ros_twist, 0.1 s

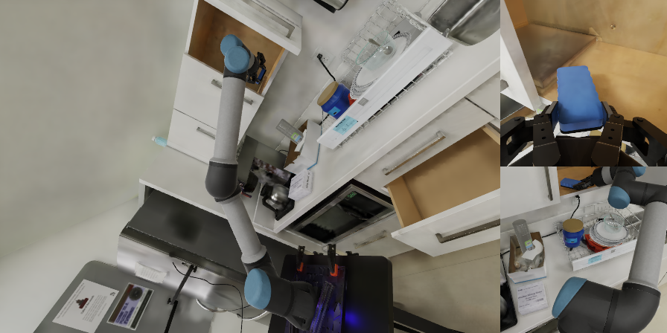R 861 -129 544, 62 61 -49, 70 -72 -1, 49. Camera -5 -777 551, 49 86 -16, 30 -34 -89

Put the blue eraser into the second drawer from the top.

twist: {linear: {x: -0.142, y: -0.037, z: 0.153}, angular: {x: 0.00, y: 0.00, z: 0.00}}
gripper: {position: 0.010}
